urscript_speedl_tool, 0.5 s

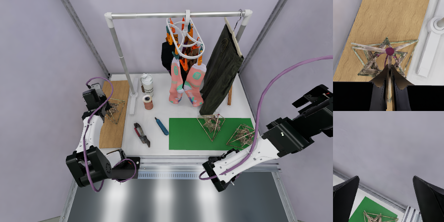R 522 403 227, 88 6 47, 47 0 -88, 86. L -400 687 452, -26 56 78, 94 -3 33, 4. Camera 865, -3 87 49, 100 3 0

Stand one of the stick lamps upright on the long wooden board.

speedl(in_tool([0.000, 0.000, 0.000, 0.00, 0.00, 0.00]), a=5) # right
rq_move(0) # right
speedl(in_tool([0.047, 0.011, 0.101, -0.08, -0.01, 0.04]), a=5) # left
rq_move(255) # left
